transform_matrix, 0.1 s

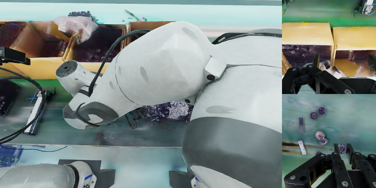R 314 242 57, 0 0 -100, -13 99 0, 19. L 346 427 380, 46 0 -89, -2 100 -1, 88. Camera 67 13 713, 46 1 -89, 3 -100 0
right matrix: -0.991 -0.133 0.002 0.314 -0.133 0.991 0.001 0.242 -0.002 0.001 -1.000 0.057; gripper: 0.019
left matrix: -0.890 -0.023 0.456 0.346 -0.024 1.000 0.004 0.427 -0.456 -0.007 -0.890 0.380; gripper: 0.088

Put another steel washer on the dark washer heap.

right matrix: -0.998 -0.056 0.003 0.334 -0.056 0.998 -0.001 0.218 -0.003 -0.001 -1.000 0.062; gripper: 0.000
